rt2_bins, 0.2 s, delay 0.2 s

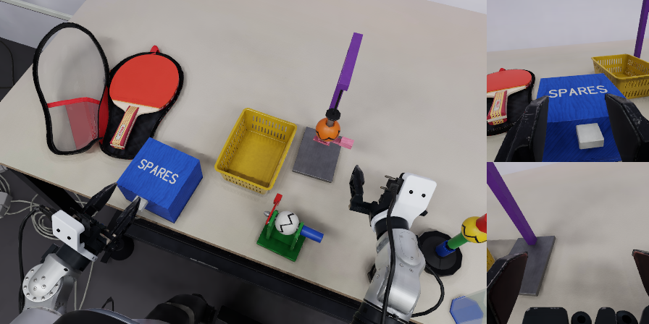R 449 -144 82, 90 33 -28, 27 -93 -23, 85. L 217 229 104, 99 -11 6, -11 -99 -3, 45. Camera 74 -59 687, 43 21 -88, 44 -90 0

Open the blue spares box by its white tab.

0 128 128 128 128 128 128 0 125 127 125 127 128 130 121
